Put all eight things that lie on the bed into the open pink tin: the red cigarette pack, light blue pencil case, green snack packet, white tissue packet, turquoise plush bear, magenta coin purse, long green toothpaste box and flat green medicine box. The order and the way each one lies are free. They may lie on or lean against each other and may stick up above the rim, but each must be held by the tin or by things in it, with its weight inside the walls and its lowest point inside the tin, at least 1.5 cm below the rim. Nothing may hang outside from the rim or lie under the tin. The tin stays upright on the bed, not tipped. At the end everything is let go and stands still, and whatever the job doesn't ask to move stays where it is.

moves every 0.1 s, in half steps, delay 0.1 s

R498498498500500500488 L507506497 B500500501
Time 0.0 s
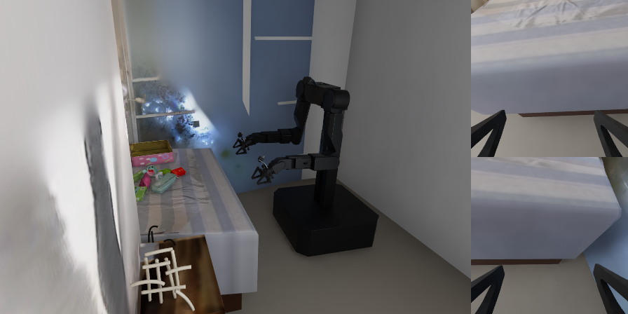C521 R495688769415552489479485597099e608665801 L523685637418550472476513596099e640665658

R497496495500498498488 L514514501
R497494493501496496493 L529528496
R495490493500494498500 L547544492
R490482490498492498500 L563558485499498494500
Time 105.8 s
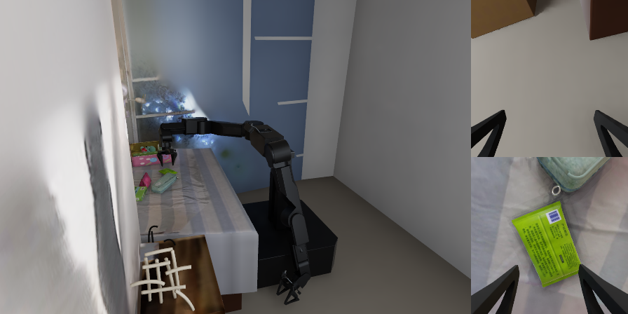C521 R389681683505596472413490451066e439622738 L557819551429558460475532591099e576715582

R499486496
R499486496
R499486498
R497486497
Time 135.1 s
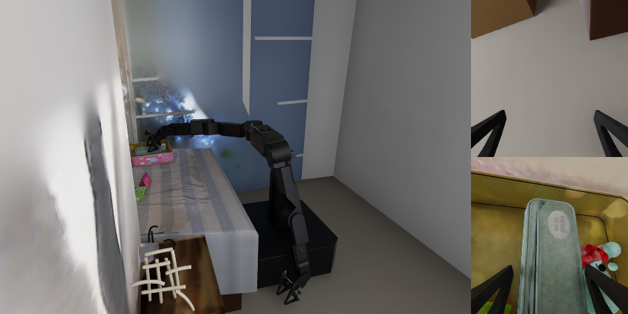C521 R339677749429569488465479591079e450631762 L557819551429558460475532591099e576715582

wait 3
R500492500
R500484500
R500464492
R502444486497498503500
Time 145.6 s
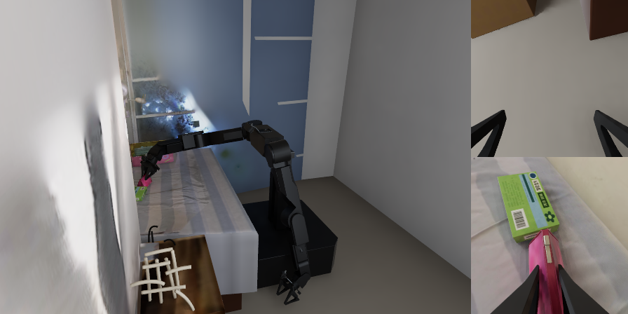C521 R364683636471566431405489530019e435640717 L557819551429558460475532591099e576715582

hold
R497502503
R497502503
R496492505
R498482508
R492468523498506499490
R486452538498510499490
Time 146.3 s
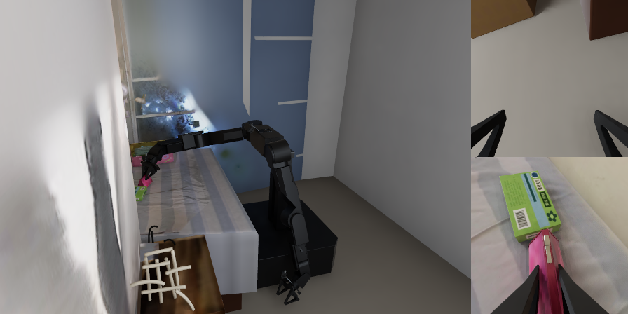C521 R365683636471567431405490530019e436640718 L557819551429558460475532591099e576715582

R479446554496514499490
R475444562494518498490
R479446548494514500490
R481448549493514502490
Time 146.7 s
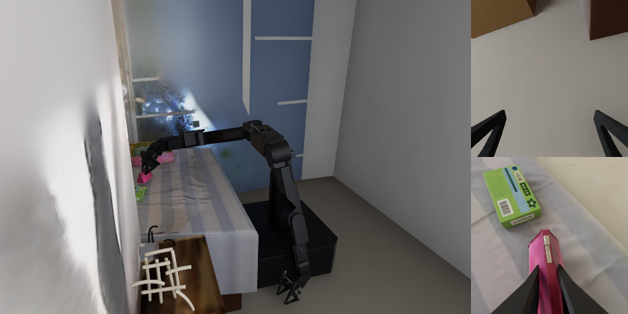C521 R361679647467568435408493540019e436639726 L557819551429558460475532591099e576715582

R478448552494518500490
R476446564494520500490
R482458545495514503490
R482458543495514503490e508502531
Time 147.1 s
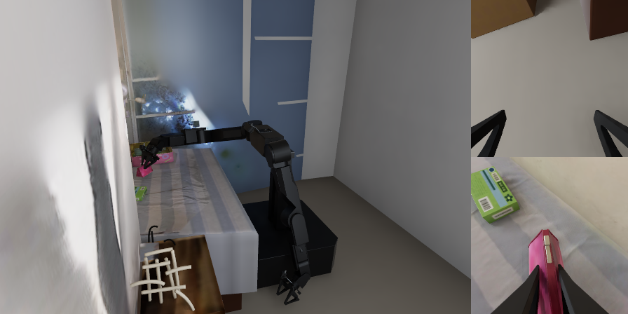C521 R358674659460568439414495551019e438639734 L557819551429558460475532591099e576715582

R481456549494518500490
R478456558492522500490
R483480555496516499490
R483480553494516498490
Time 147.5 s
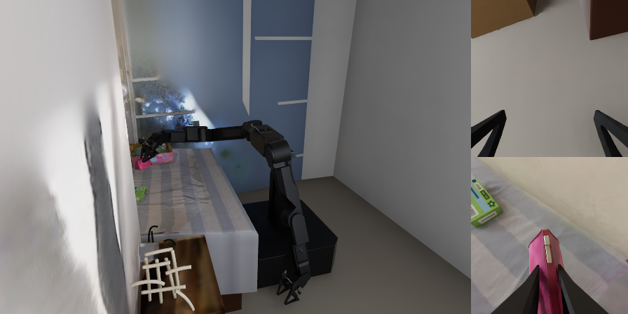C521 R354668666453567443420496561019e439638740 L557819551429558460475532591099e576715582

R481478553495520496490
R479470561494522498490
R484474550494516498490
R484472552494518500490
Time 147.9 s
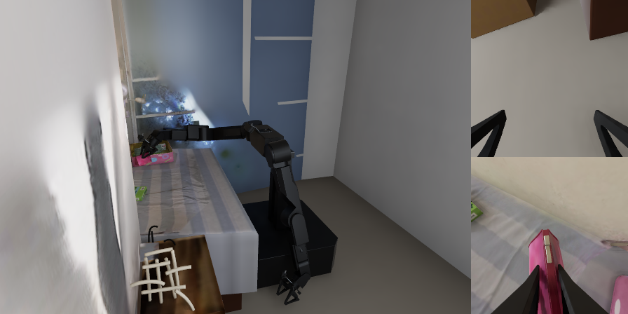C521 R351666678447568448429499571019e441638745 L557819551429558460475532591099e576715582

R479466554494522500490
R478464565494522500490
R482470551494516500490e508502517
R481468553494516500490e506502514
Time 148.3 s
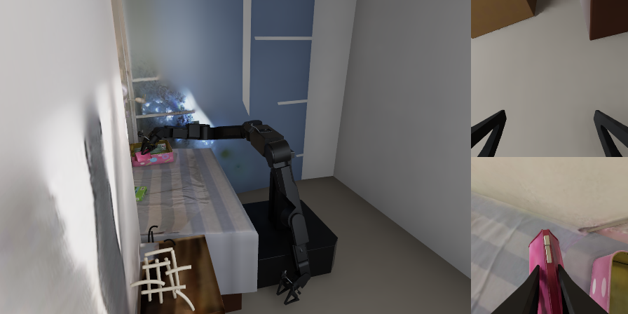C521 R347663690442568455441502580019e443638749 L557819551429558460475532591099e576715582

R475466560492522500490
R473476576494526498490
R478478565496520501490
R478480566496520501490
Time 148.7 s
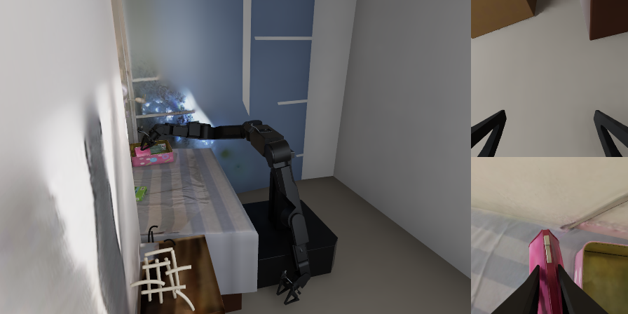C521 R344660699438567460451506587019e444638752 L557819551429558460475532591099e576715582

R473480569496522501490
R470478581494524500490
R476474566495518503490
R477492562495518503490
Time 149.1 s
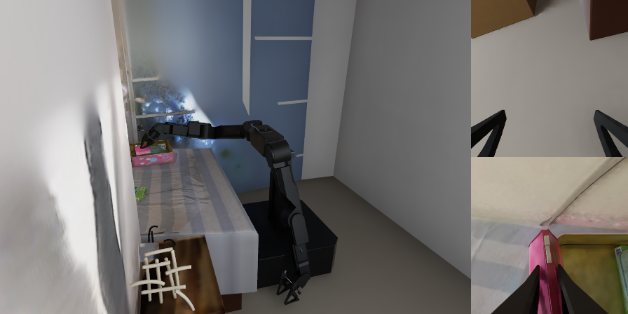C521 R341661710435568467462509592019e445637753 L557819551429558460475532591099e576715582

R478514558495520503490
R476532566496524501490
R484552552496518499490
R492566537499510498490
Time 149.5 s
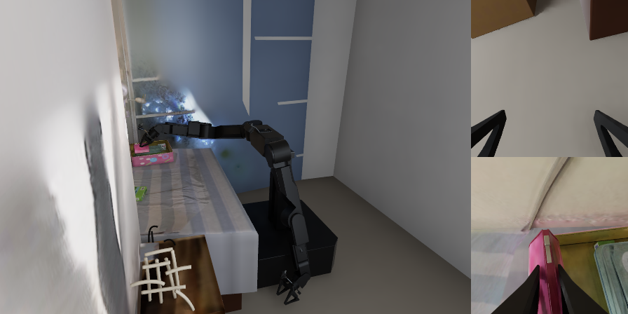C521 R337663719430566472473511596019e445638754 L557819551429558460475532591099e576715582

R496560524499506498490
R495534519e502526499
R495524509e501522498
R496522501
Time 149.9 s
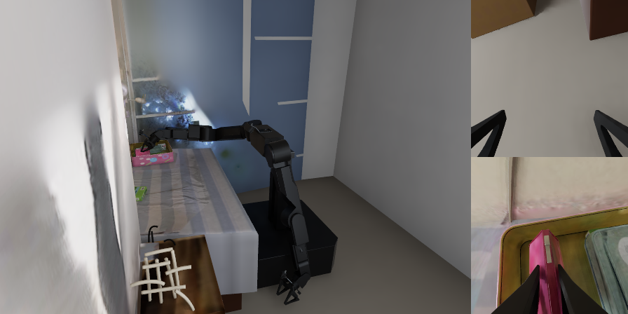C521 R336673725429567476477510597018e446642755 L557819551429558460475532591099e576715582

R498526491
R498524493
R497520495
R497512495
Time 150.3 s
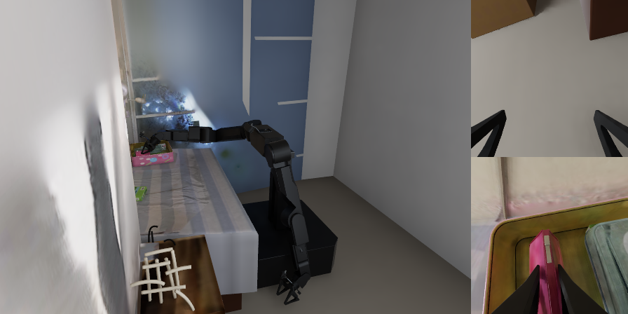C521 R336677725429567476478511597018e446645755 L557819551429558460475532591099e576715582

R498512493
R496514493
R498518493
R497516495
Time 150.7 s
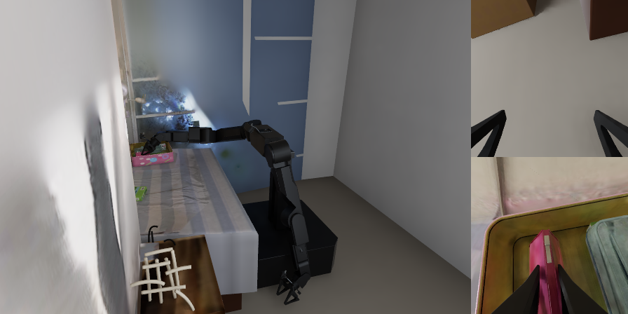C521 R336680725429566476477511597018e446645754 L557819551429558460475532591099e576715582

R497508495
R497502495
R498500493
R498500493
